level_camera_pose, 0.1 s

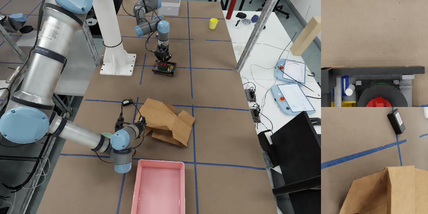R -96 893 496, 25 71 66, 26 -71 66, 4. L 20 924 1063, 0 100 0, -97 0 25, 11. Camera 1010, 0 82 57, 100 0 0
R476723374525571566526429566004 L505731516500600500403500525011

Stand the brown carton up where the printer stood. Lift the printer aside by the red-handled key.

R476723374526571566526429566000 L505731516499600500403499525000
